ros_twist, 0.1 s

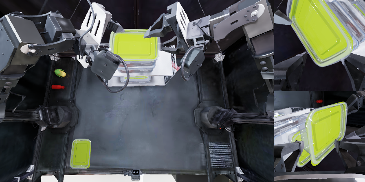R 227 -52 455, 11 78 -61, 8 61 79, 57. L 229 61 456, 47 -54 -70, -46 53 -72, 60. Camera -3 -3 771, 22 0 -97, 0 -100 0

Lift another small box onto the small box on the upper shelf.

right_twist: {linear: {x: 0.112, y: 0.007, z: -0.034}, angular: {x: 0.02, y: -0.01, z: 0.04}}
right_gripper: {position: 0.056}
left_twist: {linear: {x: 0.118, y: -0.005, z: -0.050}, angular: {x: 0.00, y: 0.06, z: -0.01}}
left_gripper: {position: 0.059}
